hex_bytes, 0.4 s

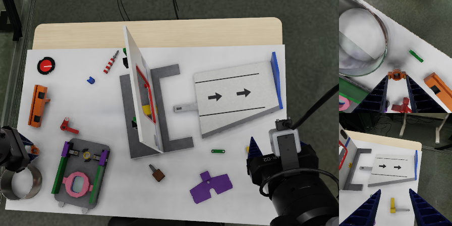R 119 655 85, -17 67 73, 97 0 23, 57. L -503 820 80, -3 100 0, -49 -2 87, 37. Camera 856, -13 97 21, 99 13 0

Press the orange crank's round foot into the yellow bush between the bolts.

8008008008008008007166AC7165F58037E7B63FFF
